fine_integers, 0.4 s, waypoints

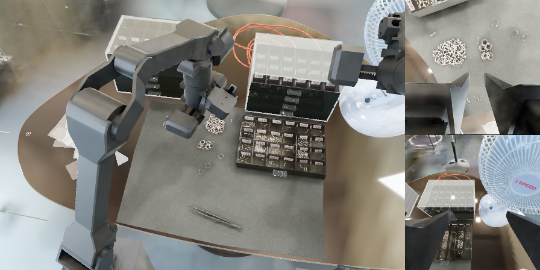R 356 -232 276, 77 -1 -64, -1 -100 0, 85. L 352 91 51, -3 1 -100, -95 31 4, 23. Camera -119 -1 702, 55 9 -83, 16 -99 0
35562,-23218,27625,28405,-85,13342,8508,35220,9071,5146,18329,-25276,-476,2324

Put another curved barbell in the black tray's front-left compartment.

35561,-23212,27640,28410,-96,13351,8513,37856,14157,5152,7253,-30362,-445,2458
